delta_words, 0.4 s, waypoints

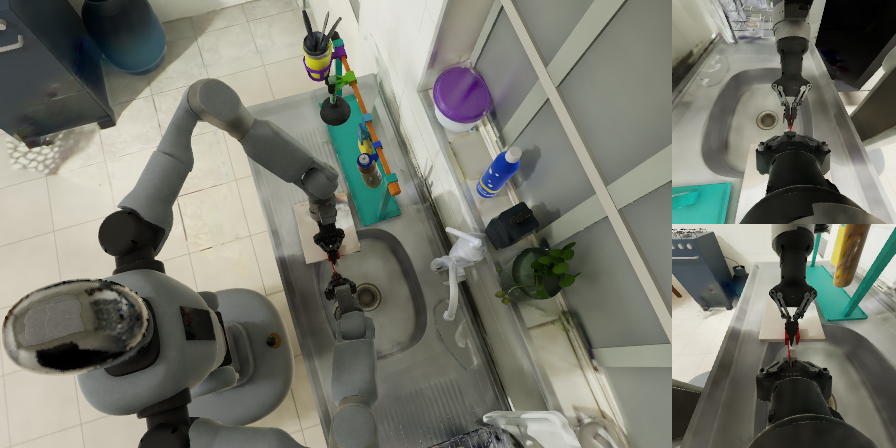R -7 1436 271, -17 74 65, 97 0 25, 4. L -9 1413 298, 14 78 -61, -97 -2 -25, 0. Camera 1444, 0 96 29, 100 0 0

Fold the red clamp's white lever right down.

R tipaway 0 close 4 L right 2 down 3 away 6 tipaway 1
